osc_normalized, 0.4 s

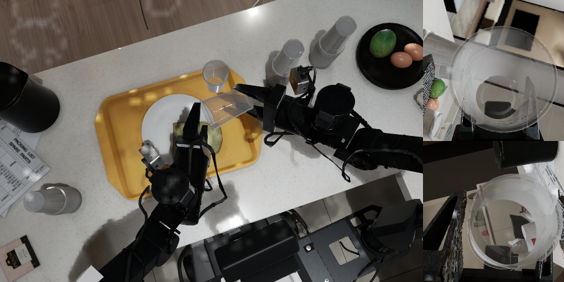R 388 -99 265, 73 65 -23, -30 0 -95, 55. L 382 -11 267, 81 -52 -26, 30 1 95, 86. Camera 239 30 865, 16 -7 -99, -40 -92 0

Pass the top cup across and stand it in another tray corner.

[0.000, 0.000, 0.000, 0.000, 0.000, 0.000, -0.04, -0.001, -0.041, 0.000, 0.004, -0.005, 0.010, -0.52]
